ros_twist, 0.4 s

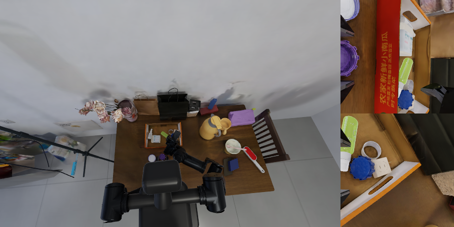R 390 -79 94, 52 -19 -83, -57 -81 -16, 66. L 257 30 20, 89 0 -45, 0 -100 1, 68. Camera 79 -47 1308, 42 -2 -91, -9 -100 -2

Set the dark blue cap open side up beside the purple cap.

right_twist: {linear: {x: 0.045, y: -0.017, z: -0.060}, angular: {x: 0.33, y: 0.22, z: -0.19}}
right_gripper: {position: 0.065}
left_twist: {linear: {x: -0.032, y: 0.027, z: 0.118}, angular: {x: 0.01, y: 0.03, z: -0.09}}
left_gripper: {position: 0.069}
